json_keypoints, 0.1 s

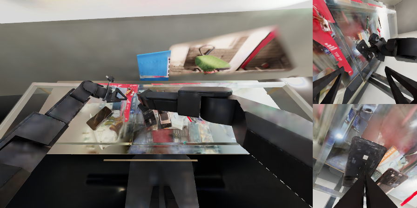R 510 83 26, 0 0 -100, 61 -79 0, 1. L 534 232 134, 2 -75 -66, -33 -63 70, 99. Base. Camera 217 23 611, 51 2 -86, 0 -100 -2
{"right": {"points": [510.1, 82.8, 146.5, 503.5, 90.9, 26.5, 516.3, 74.3, 26.5]}, "left": {"points": [531.3, 322.6, 212.9, 514.6, 195.0, 175.6, 553.8, 269.8, 91.9]}, "base": [0.0, 0.0, 0.000]}

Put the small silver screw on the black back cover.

{"right": {"points": [505.1, 80.7, 144.5, 498.3, 89.2, 24.6, 510.5, 73.4, 24.4]}, "left": {"points": [531.3, 322.6, 212.9, 514.5, 194.7, 176.0, 553.9, 270.2, 91.5]}}
